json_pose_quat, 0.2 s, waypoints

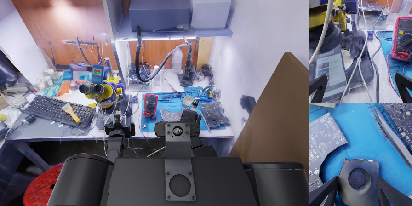R 521 -150 19, 46 -20 -87, -41 -91 0, 57. L 448 232 107, 95 2 -32, 2 -100 0, 99. Camera -126 40 865, 69 2 -73, 1 -100 -2
{"right": {"position": [0.521, -0.150, 0.019], "rotation": [0.053, 0.945, -0.202, 0.253], "gripper": 0.057}, "left": {"position": [0.448, 0.232, 0.107], "rotation": [0.006, -0.813, -0.010, -0.583], "gripper": 0.099}}

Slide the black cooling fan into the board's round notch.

{"right": {"position": [0.526, -0.151, 0.022], "rotation": [0.055, 0.945, -0.200, 0.254], "gripper": 0.041}}
